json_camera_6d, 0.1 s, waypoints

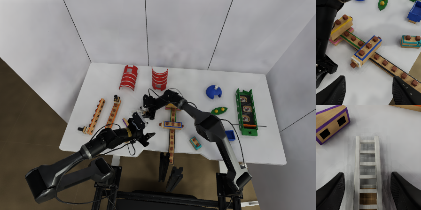R -88 42 1089, -71 40 58, -8 -87 49, 54. L -40 112 869, 64 -6 76, 55 72 -42, 55. Camera 993, 1 -49 -87
{"right": {"position": [-0.088, 0.042, 1.089], "rotation": [-0.703, -0.298, -0.646, -0.084, -0.867, 0.492], "gripper": 0.054}, "left": {"position": [-0.040, 0.112, 0.869], "rotation": [0.527, -0.690, -0.496, 0.553, 0.722, -0.415], "gripper": 0.055}}

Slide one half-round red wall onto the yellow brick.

{"right": {"position": [-0.088, 0.040, 1.092], "rotation": [-0.704, -0.294, -0.647, -0.076, -0.874, 0.480], "gripper": 0.055}, "left": {"position": [-0.041, 0.112, 0.870], "rotation": [0.529, -0.689, -0.495, 0.553, 0.722, -0.415], "gripper": 0.055}}
